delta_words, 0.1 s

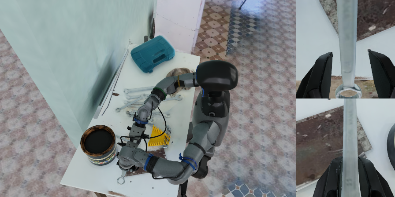R -70 909 425, -28 71 -64, -95 -12 29, 16. L -97 910 326, -9 99 7, 95 11 -28, 38. Camera 980, 0 79 61, 100 0 0

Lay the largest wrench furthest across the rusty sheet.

R close 16 L left 3 down 1 away 1 tipaway 0 close 38
